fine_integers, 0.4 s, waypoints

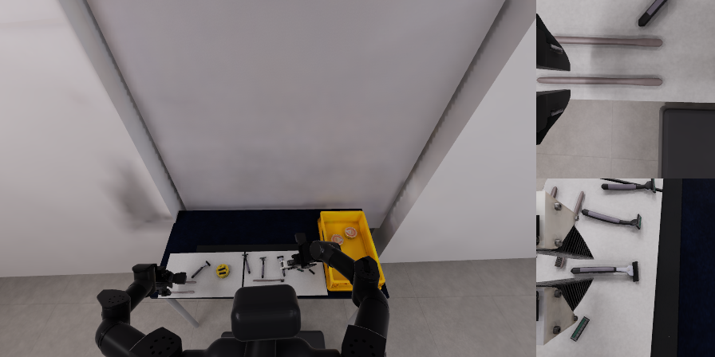R 518 -88 64, 19 35 -92, 19 -93 -32, 27. L 396 534 59, 7 1 -100, -100 -3 -7, 22. Camera -55 -47 1398, 69 4 -73, 2 -100 -4
51847,-8769,6406,-27712,-2134,-3188,2746,39600,53358,5940,-22138,21506,-669,2151

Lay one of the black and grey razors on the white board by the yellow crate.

53058,-7623,2380,-27776,-2137,-3180,2838,39608,53374,5942,-22145,21485,-677,2260
